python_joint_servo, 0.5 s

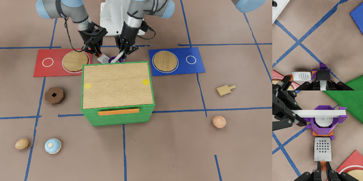R joints 12 -73 108 -69 89 33, 267 -131 33, 17 19 -97, 76 -65 0, 16. L joints -10 -123 -98 -113 -79 139, 302 0 59, 32 -28 -91, 66 75 0, 15. Camera 844 2 810, -41 7 -91, 6 100 4
right.servo_j([0.206, -1.275, 1.883, -1.205, 1.550, 0.569])
right.gripper.move(0.016)
left.servo_j([-0.183, -2.153, -1.716, -1.979, -1.382, 2.428])
left.gripper.move(0.015)

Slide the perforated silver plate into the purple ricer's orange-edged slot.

right.servo_j([0.223, -1.244, 1.860, -1.214, 1.564, 0.559])
right.gripper.move(0.000)
left.servo_j([-0.181, -2.152, -1.717, -1.979, -1.382, 2.427])
left.gripper.move(0.000)
